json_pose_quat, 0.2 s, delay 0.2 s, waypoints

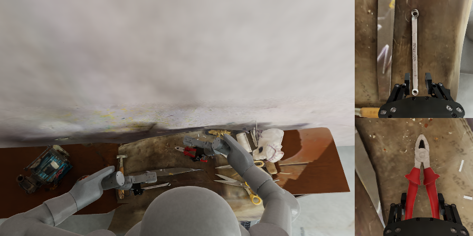R 449 -89 36, 16 45 -88, 94 -34 0, 52. L 277 182 90, 5 -36 -93, -99 -15 0, 26. Camera 61 15 1352, 42 -2 -91, -4 -100 0
{"right": {"position": [0.449, -0.089, 0.036], "rotation": [0.144, -0.792, -0.558, -0.203], "gripper": 0.052}, "left": {"position": [0.277, 0.182, 0.090], "rotation": [0.120, 0.744, -0.642, 0.139], "gripper": 0.026}}

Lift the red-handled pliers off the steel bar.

{"right": {"position": [0.448, -0.088, 0.022], "rotation": [0.144, -0.793, -0.557, -0.203], "gripper": 0.012}, "left": {"position": [0.277, 0.182, 0.091], "rotation": [0.119, 0.745, -0.642, 0.139], "gripper": 0.027}}
